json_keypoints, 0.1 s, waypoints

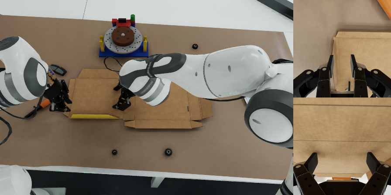R 439 139 8, -3 64 -77, -100 -6 -1, 87. L 360 310 71, -4 -20 -98, 100 5 -5, 35. Camera -9 7 837, 49 -1 -87, 4 -100 4
{"right": {"points": [442.4, 62.5, 99.8, 492.2, 142.5, 8.2, 385.1, 135.8, 7.0]}, "left": {"points": [365.1, 334.4, 187.9, 387.7, 311.2, 69.2, 333.3, 308.7, 71.8]}}

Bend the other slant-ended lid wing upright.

{"right": {"points": [439.2, 60.8, 92.5, 488.1, 140.1, -0.2, 381.3, 132.6, -1.1]}, "left": {"points": [374.4, 384.9, 178.3, 403.2, 366.0, 60.1, 348.4, 363.7, 59.8]}}
